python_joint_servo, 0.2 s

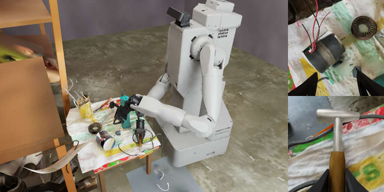R joints -5 -5 42 87 23 -41 40, 442 176 25, 22 58 -78, 94 -35 0, 23. L joints 20 37 -41 -109 67 53 -35, 584 89 200, 59 -27 -76, -41 -91 0, 58. Camera 821 1257 1197, -29 -77 -56, -94 35 0
right.servo_j([-0.089, -0.093, 0.726, 1.525, 0.409, -0.723, 0.698])
right.gripper.move(0.023)
left.servo_j([0.351, 0.639, -0.717, -1.896, 1.167, 0.927, -0.609])
left.gripper.move(0.058)

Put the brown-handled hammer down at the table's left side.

right.servo_j([-0.079, -0.072, 0.711, 1.512, 0.424, -0.702, 0.702])
right.gripper.move(0.000)
left.gripper.move(0.057)
